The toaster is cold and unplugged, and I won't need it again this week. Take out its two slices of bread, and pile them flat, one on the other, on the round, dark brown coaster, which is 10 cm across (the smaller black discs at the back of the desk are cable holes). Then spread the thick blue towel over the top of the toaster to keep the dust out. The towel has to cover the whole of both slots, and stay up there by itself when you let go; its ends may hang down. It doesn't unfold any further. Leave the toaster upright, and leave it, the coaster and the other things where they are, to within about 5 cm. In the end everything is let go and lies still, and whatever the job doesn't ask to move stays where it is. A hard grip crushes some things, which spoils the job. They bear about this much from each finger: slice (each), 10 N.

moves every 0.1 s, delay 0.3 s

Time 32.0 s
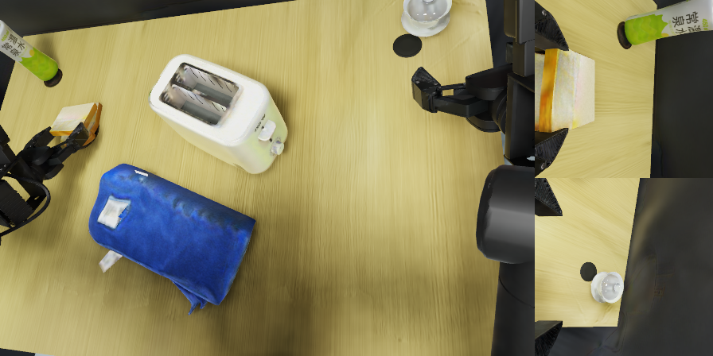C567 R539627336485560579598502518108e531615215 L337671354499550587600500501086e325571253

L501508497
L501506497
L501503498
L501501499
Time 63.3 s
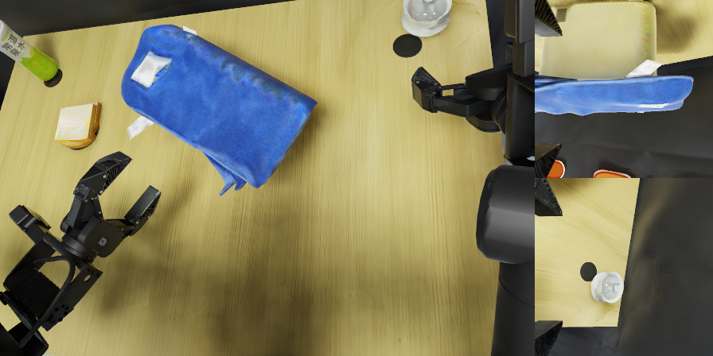C567 R539627336485560579598502518108e531615215 L420630310550521584511402518109e322574241

hold
hold
hold
hold
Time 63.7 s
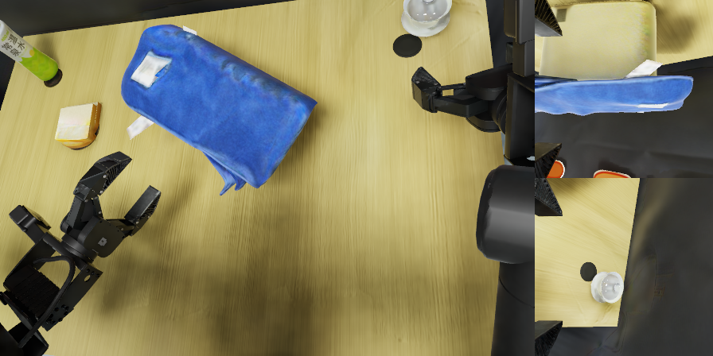C567 R539627336485560579598502518108e531615215 L420630310550521584511402518109e322574241

done
